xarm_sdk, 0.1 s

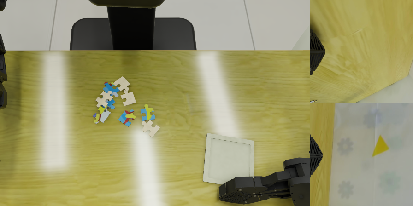R 373 -247 127, 96 11 -27, 11 -99 0, 0. L 394 194 24, 5 -88 -47, -46 -44 77, 0. Camera 450 20 612, -40 5 -91, 3 100 5
right.set_servo_cartesian([373.4, -246.9, 127.0, 179.2, -74.3, 7.1])
right.set_gripper_position(0)
left.set_servo_cartesian([393.9, 194.3, 24.3, 121.4, -25.2, -11.1])
left.set_gripper_position(0)

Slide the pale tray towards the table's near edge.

right.set_servo_cartesian([373.5, -246.8, 127.1, 179.1, -74.3, 7.3])
left.set_servo_cartesian([393.3, 194.3, 21.2, 121.3, -25.1, -11.1])
